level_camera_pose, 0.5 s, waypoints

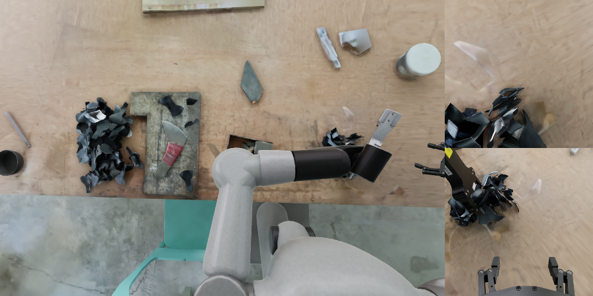R 594 721 1, -59 71 38, 57 3 82, 69. L 409 798 1, 34 94 8, 84 -26 -47, 51. Camera 855, -8 100 4, 100 8 0
R649680250441571538557503582069 L602699250534594508584474453051

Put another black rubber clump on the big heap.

R649680250442571539557502582069 L602699251533594508584474452028
